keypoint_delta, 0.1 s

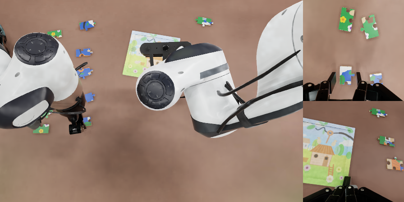R 72 846 363, 16 88 44, 99 -16 -3, 0. L -180 838 242, 1 100 -6, -18 6 98, 43. Camera 866, 1 94 33, 100 -1 0

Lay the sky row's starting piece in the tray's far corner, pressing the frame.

R500500500 L503511501500501505499500496
